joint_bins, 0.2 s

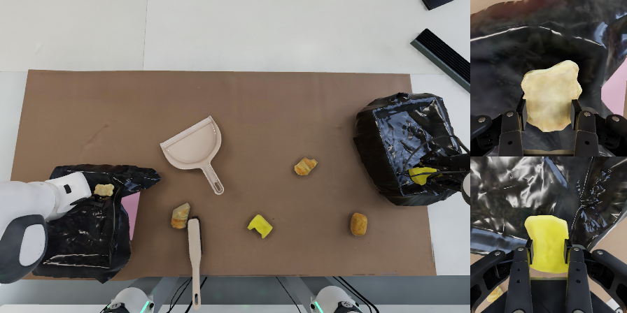R joints -15 2 -7 -119 0 122 39, 520 -605 145, 0 -2 -100, -86 -51 1, 38. L joints 5 -17 -6 -143 -3 128 21, 435 425 111, -1 -1 -100, -27 -96 1, 45. Camera 474 6 761, 14 -2 -99, 0 -100 2

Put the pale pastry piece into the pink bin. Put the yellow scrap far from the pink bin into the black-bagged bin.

128 132 128 123 129 137 127 1 128 129 128 128 129 129 127 16
